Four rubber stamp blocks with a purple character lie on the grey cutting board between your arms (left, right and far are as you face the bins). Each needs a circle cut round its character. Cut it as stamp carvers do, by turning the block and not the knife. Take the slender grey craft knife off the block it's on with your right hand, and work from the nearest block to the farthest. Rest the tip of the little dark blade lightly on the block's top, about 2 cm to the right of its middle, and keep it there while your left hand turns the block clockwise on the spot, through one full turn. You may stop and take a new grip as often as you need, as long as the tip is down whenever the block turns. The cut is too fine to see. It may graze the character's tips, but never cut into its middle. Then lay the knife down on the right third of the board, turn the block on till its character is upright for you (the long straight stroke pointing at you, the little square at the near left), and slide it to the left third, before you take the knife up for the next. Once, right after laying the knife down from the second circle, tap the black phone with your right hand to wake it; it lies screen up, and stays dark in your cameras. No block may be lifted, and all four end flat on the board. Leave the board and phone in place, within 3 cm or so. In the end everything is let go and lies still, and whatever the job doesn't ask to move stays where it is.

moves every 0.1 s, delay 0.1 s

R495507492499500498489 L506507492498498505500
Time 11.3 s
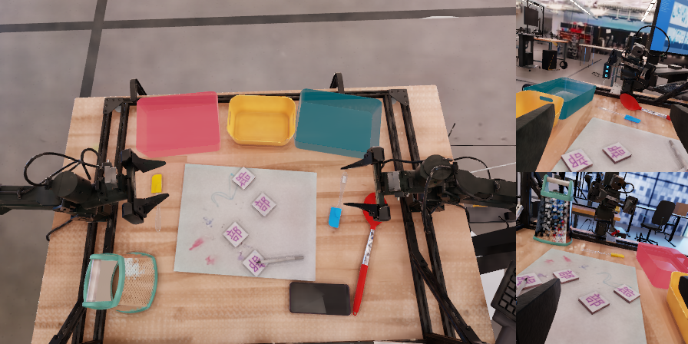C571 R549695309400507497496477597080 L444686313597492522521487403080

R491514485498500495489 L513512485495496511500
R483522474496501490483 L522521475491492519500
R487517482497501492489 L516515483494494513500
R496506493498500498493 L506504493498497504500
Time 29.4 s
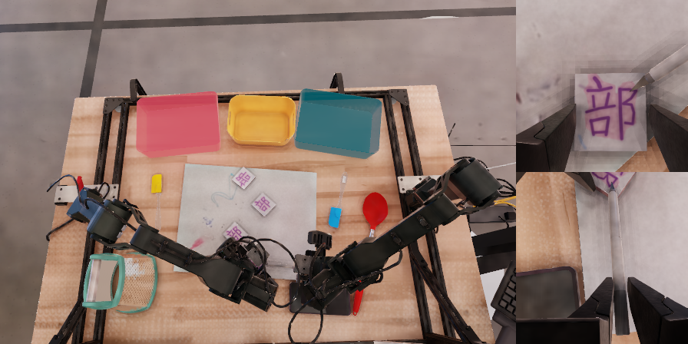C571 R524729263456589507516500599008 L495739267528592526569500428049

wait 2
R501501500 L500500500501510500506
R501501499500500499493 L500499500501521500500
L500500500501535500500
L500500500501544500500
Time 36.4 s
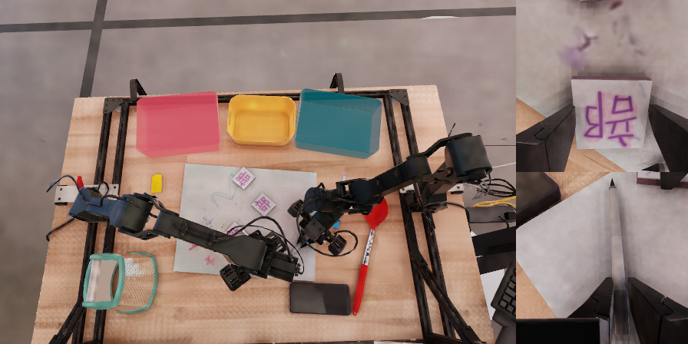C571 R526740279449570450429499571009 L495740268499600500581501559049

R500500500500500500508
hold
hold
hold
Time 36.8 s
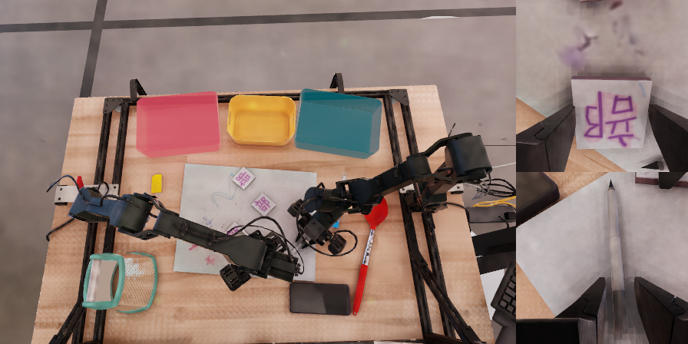C571 R526740279448570450429498571018 L495740268499600500581501559049

R500497500500500500506
R500495500500500500506
R501489500495500505500 L500500500501512500500
R501482501490500510500 L500500500501524500500
R501482502487500514500 L500499500501540500500
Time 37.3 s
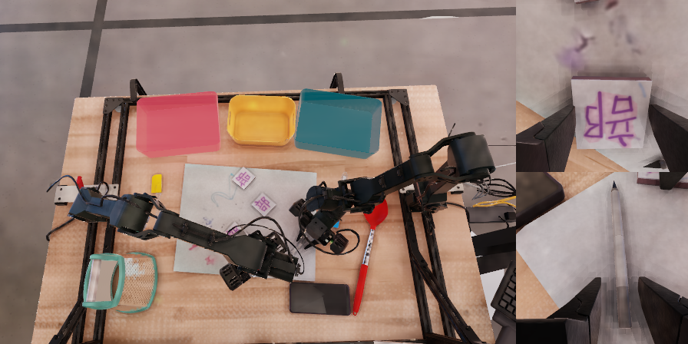C571 R527737280445564446429499571023 L495740268500600500589500546049

R502486502487500515500 L500499499501549500500
R501491501492500510500 L500500500502554500500
R499495500497500504500 L500500500502554499500
R499498499 L500500500501553499500
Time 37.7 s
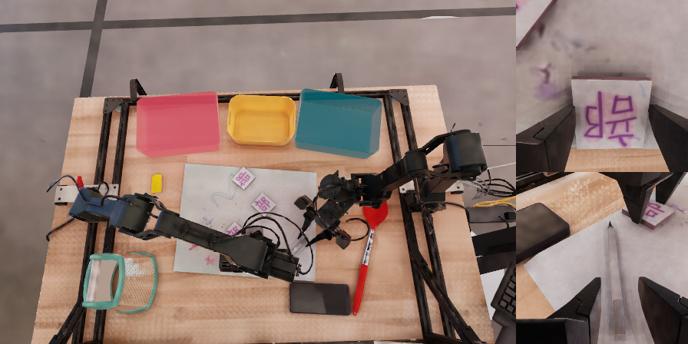C571 R528734280438550439430499571023 L495740267500600501597500477049

L500500500501553500500
R498498500 L501499500502553500500
R499498500 L501499501502553500500
L500500500502554500500
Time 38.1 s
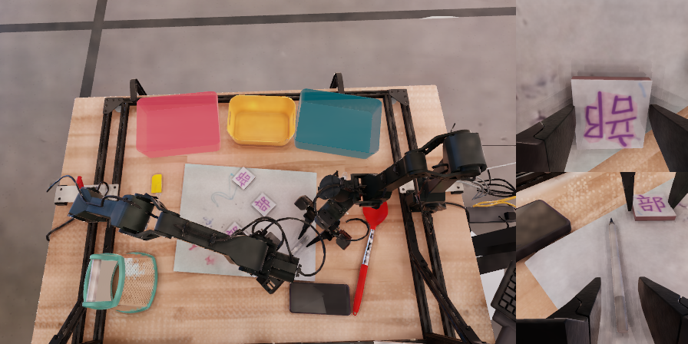C571 R528733280438549439430499571023 L495740267501600501556500417049

L500500500501554500500
L500500500501553500500
L500500499501553499500
L500500500502553499500
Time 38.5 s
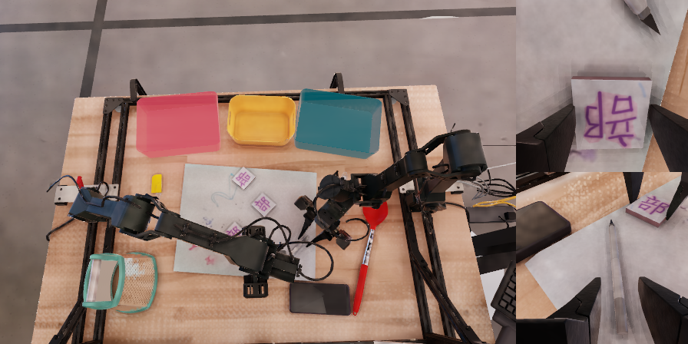C571 R527733280438549439430499571023 L494740267501600500485500401049

L500500500502554500500
L500500500502554500500
L501500500501553500500
L500500500501553500500
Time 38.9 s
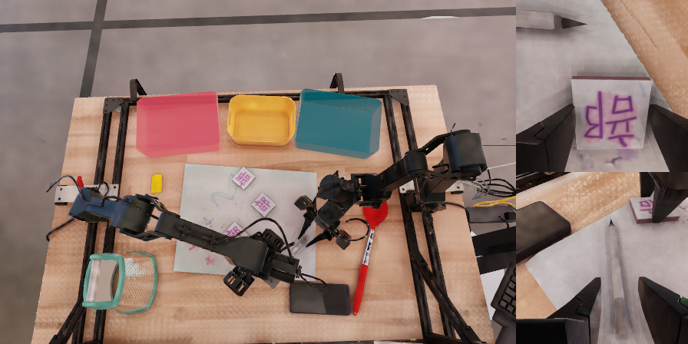C571 R527733280438549439430499571023 L494740267501600499421500438049

L500499500501553499500
L500500499501544499500
L500500500501534500500
L498499500501517500514
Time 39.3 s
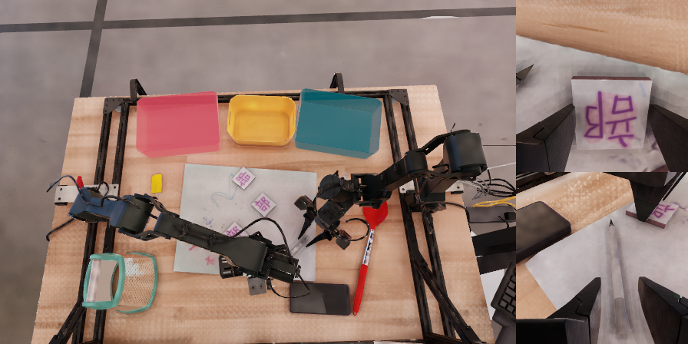C571 R527733280438549439430499571023 L494740268501600498400501495049

L496500501501505500500
L485501500500500500496
L475501500500500500488
L461502503500500500492
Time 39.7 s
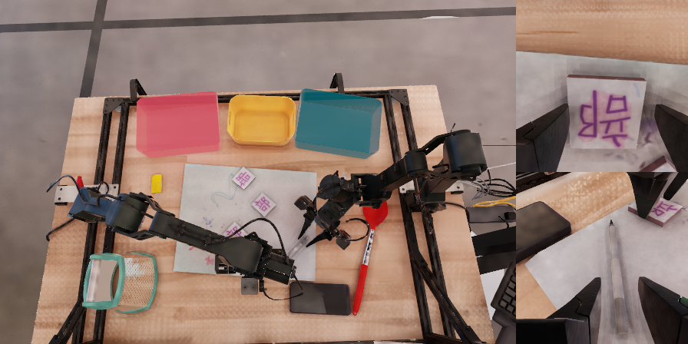C571 R527733280438549439430499571023 L488740268501600499400501501051

L453502504
L449503506
L450502507
L453502508
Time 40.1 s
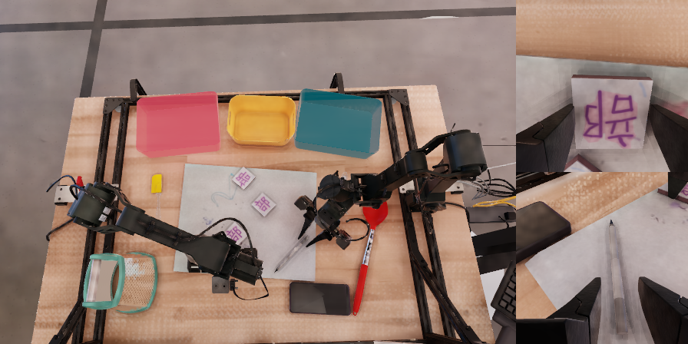C571 R527733280438549439430499571023 L469740269501600499400501501050

L456501509
L468500506
L479501504
L491500502500500500514
